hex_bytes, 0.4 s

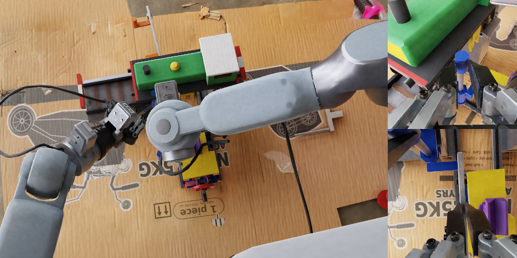R -46 1041 281, -3 98 22, 99 0 17, 6. L -93 980 331, 62 48 62, 70 2 -71, 14. Camera 1206, 0 96 27, 100 0 0

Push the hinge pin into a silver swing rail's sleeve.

7FD7FB803800800800FFF78B80283A800800800FFF
